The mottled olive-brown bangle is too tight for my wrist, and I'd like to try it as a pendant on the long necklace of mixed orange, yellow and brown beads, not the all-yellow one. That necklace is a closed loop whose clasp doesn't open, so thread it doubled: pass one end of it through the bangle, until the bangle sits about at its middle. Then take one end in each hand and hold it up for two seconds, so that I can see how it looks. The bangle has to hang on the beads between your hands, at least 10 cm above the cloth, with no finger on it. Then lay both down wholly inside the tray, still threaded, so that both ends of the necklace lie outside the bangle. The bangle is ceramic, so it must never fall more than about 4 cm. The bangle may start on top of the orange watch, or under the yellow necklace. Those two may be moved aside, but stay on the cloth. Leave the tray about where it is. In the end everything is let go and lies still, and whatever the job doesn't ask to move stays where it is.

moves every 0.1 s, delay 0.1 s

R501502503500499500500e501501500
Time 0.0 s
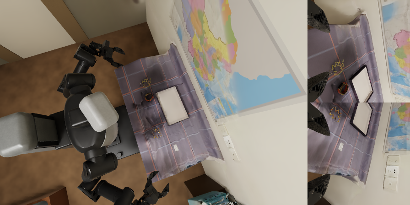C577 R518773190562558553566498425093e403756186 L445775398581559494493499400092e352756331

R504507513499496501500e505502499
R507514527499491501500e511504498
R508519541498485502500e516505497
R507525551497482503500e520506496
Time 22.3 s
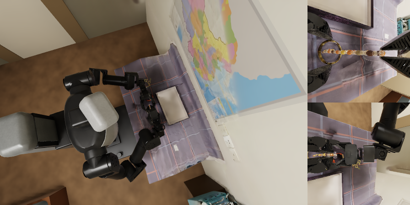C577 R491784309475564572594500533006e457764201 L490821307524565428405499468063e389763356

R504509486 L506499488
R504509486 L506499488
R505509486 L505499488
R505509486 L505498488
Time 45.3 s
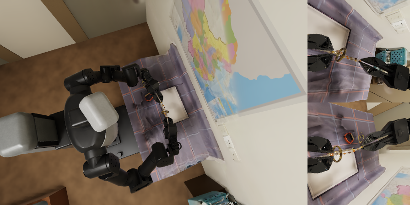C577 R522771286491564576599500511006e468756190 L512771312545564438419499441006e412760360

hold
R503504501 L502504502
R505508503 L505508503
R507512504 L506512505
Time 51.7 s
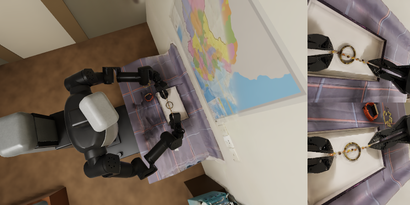C577 R538820301493575565599500511006e476756207 L525820332539576447419500441006e416760357

R502504495 L500505499501500501495
R501504495499501500495 L500504499
R501504495 L500504499
R501504496 L499504500
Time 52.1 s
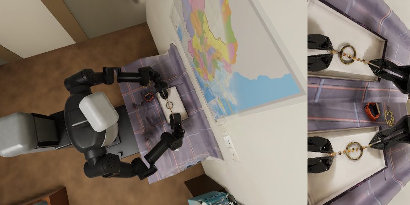C577 R538820300493576565599500511006e476756206 L526820332538576448419500441006e417760357

R501503497 L499504500
R501503497 L499503500
R501503497 L499503500
R501503497 L499503501
R501502497 L499504501
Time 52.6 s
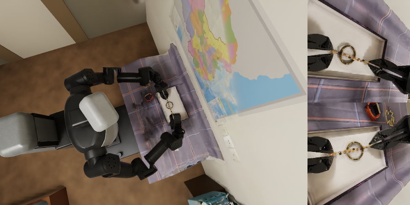C577 R538821299493576565599500511006e476756206 L526821331538576448419500441006e417760357

R500501498 L499503501
L498503501
L498503501
L498503501
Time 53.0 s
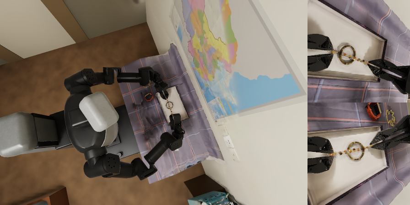C577 R538821299493576564599500511006e476756206 L526821331538576448419500441006e417760357

L498503501
L498503501
L498503501
L498503501
L498503501
L498503501
L498503501
L498503501
L498502500
L498502500
R500500500499500500523 L498502500500500501523
R500500500499500500523 L498502500500500501523
R500500502500499500519 L499501499500500500519
R499499503501499500508 L502497499500501499507
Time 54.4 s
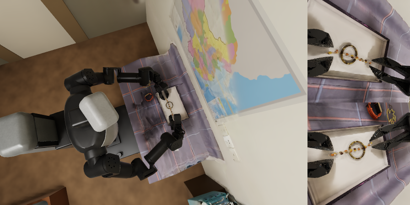C577 R539822298494577564600500510020e476756206 L525822332538577448420499440021e417760357

R499500502 L502497500
L502498500
hold
hold
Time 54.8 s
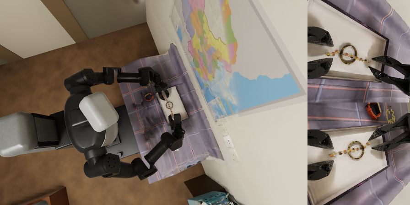C577 R539821299494576564599500511028e476756206 L525822332538577448419500441027e417760357

R500496499 L500495501
R500491498 L499491502
R502487495500500500506 L499487505500500500506
R503486494500500500506 L499485506500500500506
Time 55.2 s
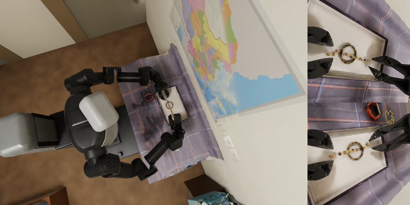C577 R538819298493576564599500511028e476755205 L525820332537577448419500441028e416760358

R504486494500500500505 L499484506500499500505
R504487495 L500486505
R504487495500500499508 L499488505501500499509
R504487494500500499508 L498489507501500499508
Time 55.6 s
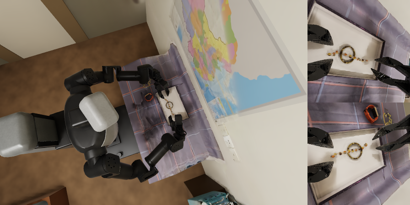C577 R539815296492576564599501511034e477755204 L524815334538577448420499441033e416759359

R504486493500500500514 L498488508500500499514
R505487492500501500511 L497489508500500500510
R506487493500501499514 L497490507500500500513
R504489494500500499509 L498490507500500500509
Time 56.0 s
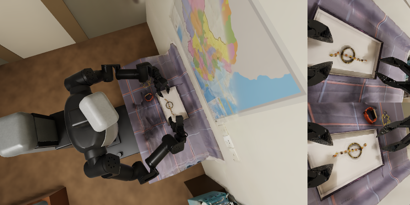C577 R540810293493577564599500511048e477753201 L523810337538577448419500441048e415758361

R503493496500500500506 L499494505500500500506
R502496498 L500497502
R502498500
hold
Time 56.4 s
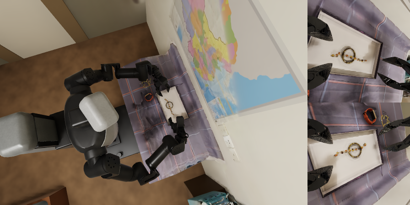C577 R541808292493577564599500511056e478753200 L523808338538577448419500441055e415758363

hold
hold
hold
hold
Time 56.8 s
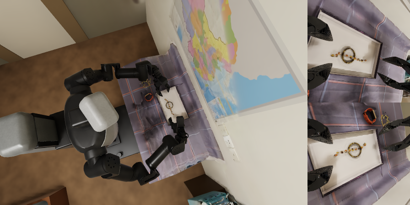C577 R541808292493577564599500511056e478753200 L523808338538577448419500441055e415758363

hold
hold
hold
hold
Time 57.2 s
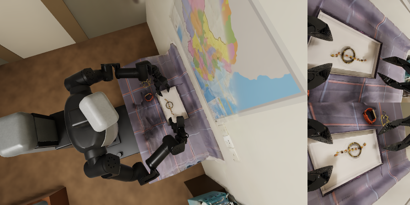C577 R541808292493577564599500511056e478753200 L523808338538577448419500441055e415758363

hold
hold
hold
hold
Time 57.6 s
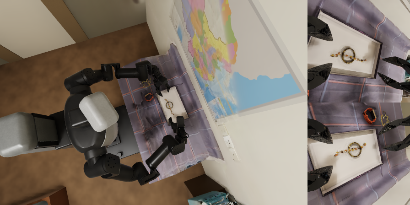C577 R541808292493577564599500511056e478753200 L523808338538577448419500441055e415758363

hold
hold
hold
hold
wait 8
done
